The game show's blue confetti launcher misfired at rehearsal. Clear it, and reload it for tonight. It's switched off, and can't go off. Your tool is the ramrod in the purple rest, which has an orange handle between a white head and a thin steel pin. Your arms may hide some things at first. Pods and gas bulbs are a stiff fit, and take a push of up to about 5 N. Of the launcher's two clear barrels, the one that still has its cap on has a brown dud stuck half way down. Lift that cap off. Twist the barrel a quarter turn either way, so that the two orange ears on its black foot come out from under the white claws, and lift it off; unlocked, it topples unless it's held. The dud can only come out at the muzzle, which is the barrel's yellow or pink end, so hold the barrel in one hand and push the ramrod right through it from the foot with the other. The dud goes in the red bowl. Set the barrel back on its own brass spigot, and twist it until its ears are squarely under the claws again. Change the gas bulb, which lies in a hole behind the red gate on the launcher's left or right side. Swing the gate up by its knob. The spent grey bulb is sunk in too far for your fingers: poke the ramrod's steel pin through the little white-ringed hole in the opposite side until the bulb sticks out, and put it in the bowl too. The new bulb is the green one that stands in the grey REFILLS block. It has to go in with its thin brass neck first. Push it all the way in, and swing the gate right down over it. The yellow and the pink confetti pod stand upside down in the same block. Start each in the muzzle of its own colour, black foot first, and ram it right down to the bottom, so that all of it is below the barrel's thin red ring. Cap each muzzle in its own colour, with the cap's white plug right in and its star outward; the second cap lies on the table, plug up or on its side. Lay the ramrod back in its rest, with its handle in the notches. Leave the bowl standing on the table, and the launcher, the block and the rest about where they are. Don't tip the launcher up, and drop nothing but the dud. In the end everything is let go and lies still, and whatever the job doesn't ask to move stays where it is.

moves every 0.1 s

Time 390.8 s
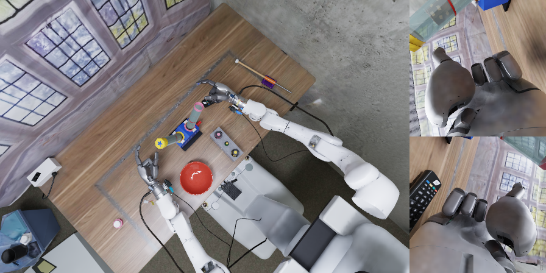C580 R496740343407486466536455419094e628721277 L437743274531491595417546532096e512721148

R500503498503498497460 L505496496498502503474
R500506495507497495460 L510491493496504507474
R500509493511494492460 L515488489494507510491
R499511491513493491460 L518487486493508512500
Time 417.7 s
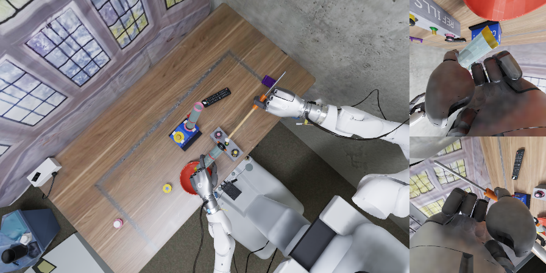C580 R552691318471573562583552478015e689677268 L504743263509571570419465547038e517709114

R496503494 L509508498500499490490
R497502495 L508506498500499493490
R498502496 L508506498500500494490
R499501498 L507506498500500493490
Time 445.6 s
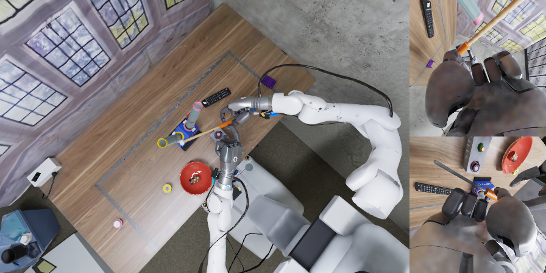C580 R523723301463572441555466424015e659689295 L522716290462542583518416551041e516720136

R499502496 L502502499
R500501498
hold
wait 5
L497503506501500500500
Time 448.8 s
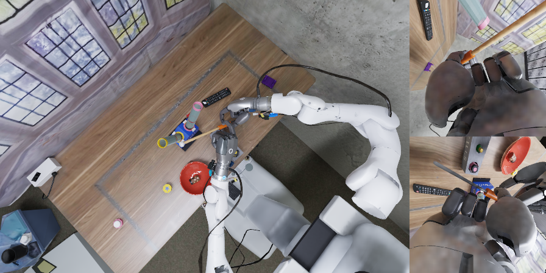C580 R522723300464572440556465424016e658689295 L518721299463541583516415549015e517723144

R501500500500500500526
R501501500499500500518
hold
hold
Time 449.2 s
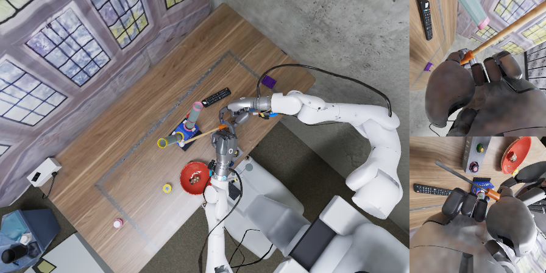C580 R523723301464572440555465424035e659689295 L518721299463541583516415549015e517723144

hold
hold
R504491506
R509482514
R505486522500500500510
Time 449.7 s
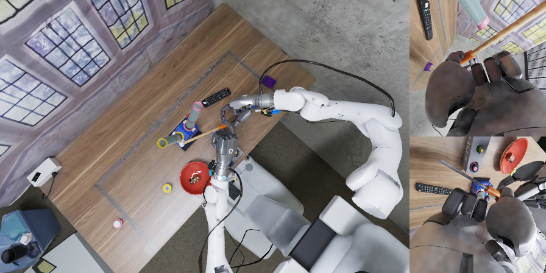C580 R524720302464571439556464425035e659688295 L518721299463541583516415549015e517723144

R499496523499500499510
R490509518497499499506 L495501492499499499490
R484517514497498499500 L490501484498499498490
R482522511496498498500 L482507480496498497490
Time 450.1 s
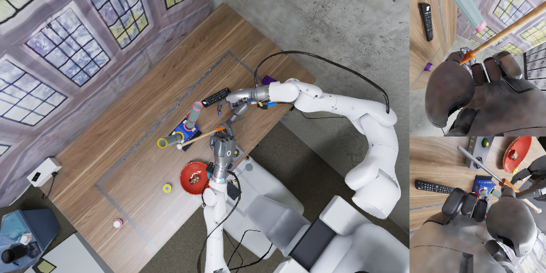C580 R521723309466569436557461427045e655687298 L516720296463542583515415550015e516722142

R481522511496498498500 L479511480495497497490
R481521511496498498500 L476512480495497496490
R481521511496498499500 L477513480496497496490
R481521512496498499500 L476513480496497497490
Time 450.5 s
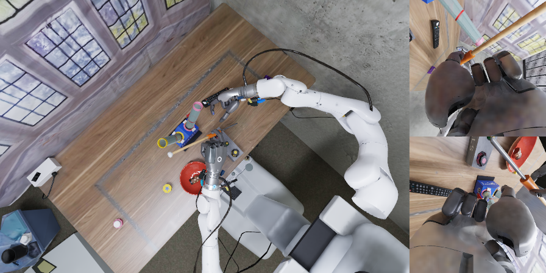C580 R514733313471566431558455432045e644693300 L506723288462549579509417555015e513718134

R481522512496498498500 L477513480495497496490
R481521512497498498500 L477512480495497496490
R481521511497498499500 L477513481496497496490
R482521511496498498500 L477515481496497496490
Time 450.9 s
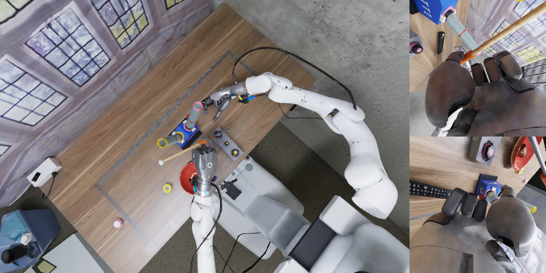C580 R507742316475563426559450437045e633697302 L497726282462554575502420559015e511714129

R482522512496498498500 L476516481495497495490
R481521513496498498500 L475516482495497495490
R482521513496498498500 L475516482496497496490
R483520512497498498500 L475517482496496496490
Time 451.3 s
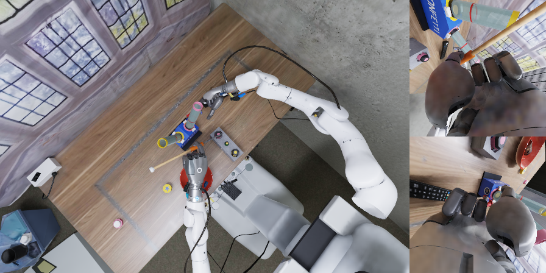C580 R500751319479559422560445442045e620699302 L487730275463560571495423563015e510711124

R484519512497499499500 L475518483496496495490
R486516511497499499500 L476518483496496494490
R488515510 L475518483496496495490
R490511509499499499500 L475518484496496495490e495491493
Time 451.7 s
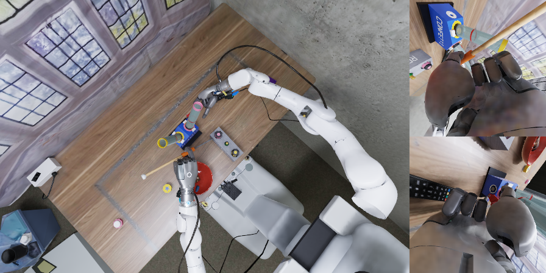C580 R494757322481556419561442446045e608698301 L478735270464566566486426566015e509709122

R491509507498499499500 L475519485497496494490e495492495
R493508507 L475518485497496495490
R494507507499500499500 L475517486497496495490
R495506506 L474515487497496495490
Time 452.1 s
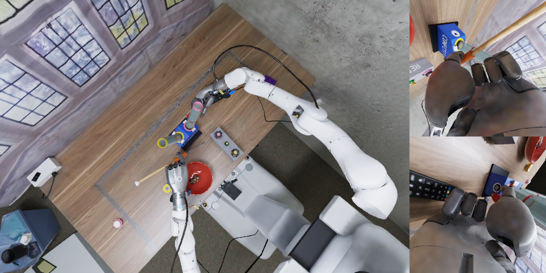C580 R492761324483554418561440448045e599696300 L469741265466571562477430568015e507706120

R495504505 L473516487497496495490
R496503505500499499500 L473514487498496495490
R497504504e478489498 L472513487498496495490
R497501504 L472513487497496495490
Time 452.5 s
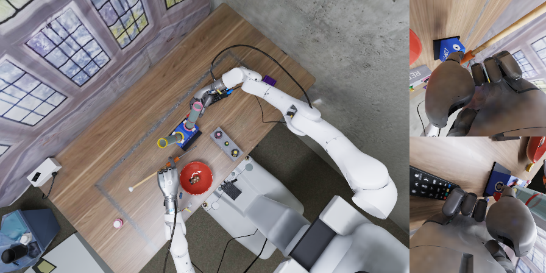C580 R490762325484554417561440449045e592693300 L459748260469576558468435568015e506705120

R500500503 L472513487497496496490
L471513487498496496490
L472513487498496495490
L472514489498495494490
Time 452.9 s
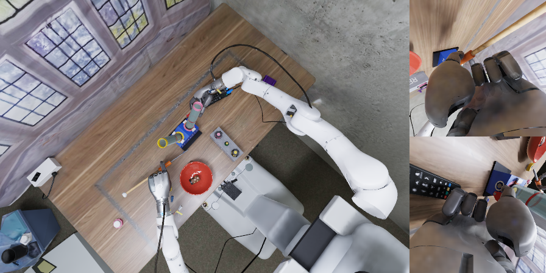C580 R490762325484554418561440449045e592693300 L449753255472579554460439569015e504704122

L472514490498495494490
L474516494498494493490
L477519497499494492490
L483518501500494492490
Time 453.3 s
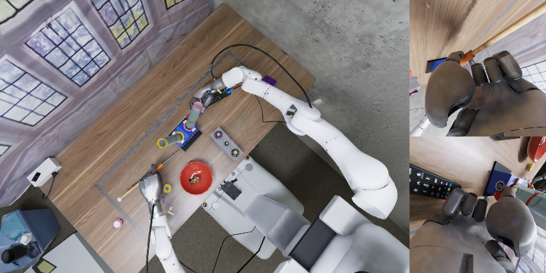C580 R490762325484554418561440448045e592693300 L440758252475583550450444567015e503705125

L487517504500494493490
L494510504500496496490
L495508504501496496490
L494509504501496495490
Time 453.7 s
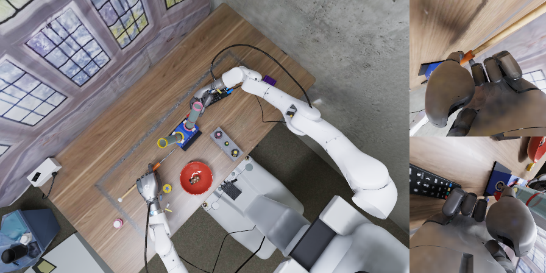C580 R490762325484554418561440448045e592693300 L436763253478584549442448562015e503708129

L495509503500497496490
L496507503500498497490
L496506503500497497490
L498506503500498497490
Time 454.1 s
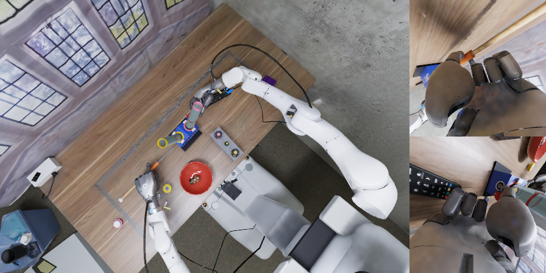C580 R490762325484554418561440448045e592693300 L434766254480585548437451560015e503710131

L500505504501498498490
L500505505501498498490
L503504506
L504503505
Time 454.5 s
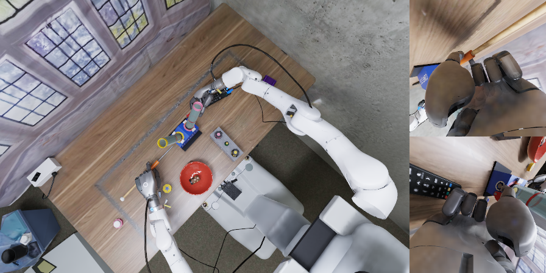C580 R490762325484554418561440448045e592693300 L435767255480585549435451559015e504711133

L503502503
L502501502
hold
hold
hold
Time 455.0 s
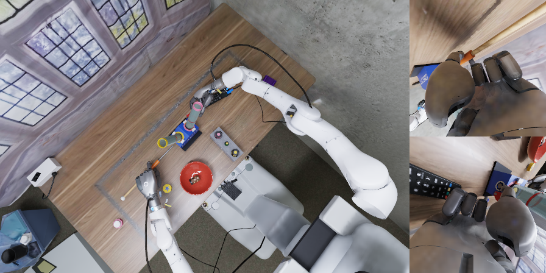C580 R490762325484554418561440448045e592693300 L435767256480585549435451559015e504711133

hold
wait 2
L502501504
L505501508501500499490
L507500509
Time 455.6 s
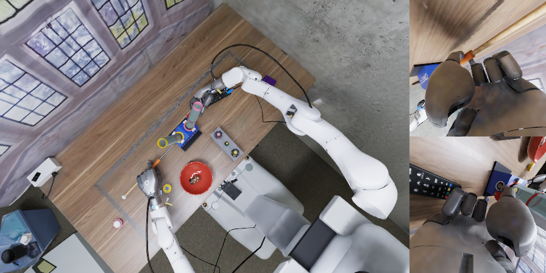C580 R490762325484554418561440448045e592693300 L436767258481585549435452558015e504712134

L506500508
L504500505
L505499505
L505499505
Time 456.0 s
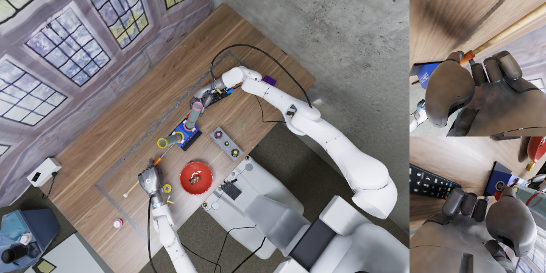C580 R490762325484554418561440448045e592693300 L438767260481585549435451558015e505713135

L506499505
L506500505
L505500504
L505500504
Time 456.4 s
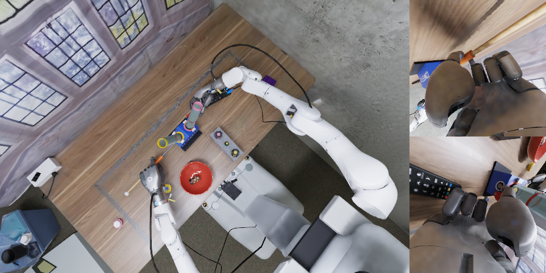C580 R490762325484554418561440448045e592693300 L439767262481585549435451558015e505713135

L503501502
L502501501
hold
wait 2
L508500508
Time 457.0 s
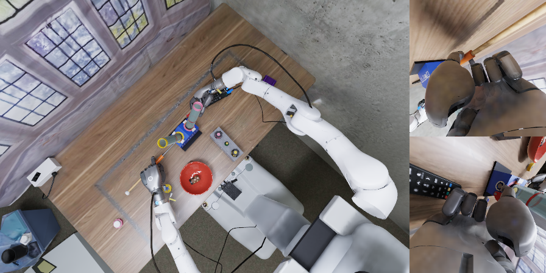C580 R490762325484554418561440448045e592693300 L440767262481585549435451558015e506714136

L515500515
L521500521
L521500520
L518500518
